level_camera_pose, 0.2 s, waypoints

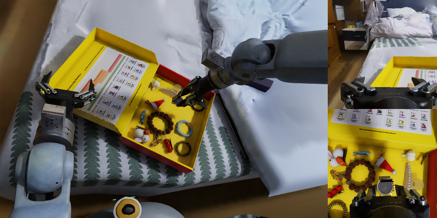R 291 618 381, -22 97 6, 23 -1 97, 42. L -68 572 370, -1 31 95, 100 1 1, 103. Camera 718, 31 84 45, 94 -35 0
R573654345478597506523499597042 L483643343499531595600501501103

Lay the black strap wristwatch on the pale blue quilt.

R574653345477597506523499597000 L485642343499531595600501501093
